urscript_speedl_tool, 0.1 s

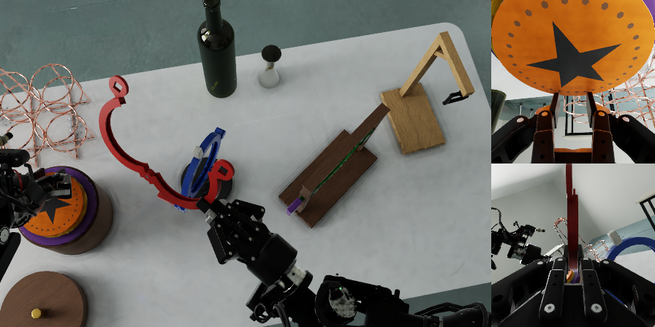R -62 768 171, -76 -18 63, 44 56 70, 13. L -358 863 244, 3 84 54, -100 0 4, 36. Camera 1011, 0 96 30, 100 0 0

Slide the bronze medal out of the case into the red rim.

speedl(in_tool([0.000, 0.000, 0.000, 0.00, 0.00, 0.00]), a=5) # right
rq_move(255) # right
speedl(in_tool([0.004, -0.002, 0.008, 0.00, 0.00, 0.00]), a=5) # left
rq_move(149) # left
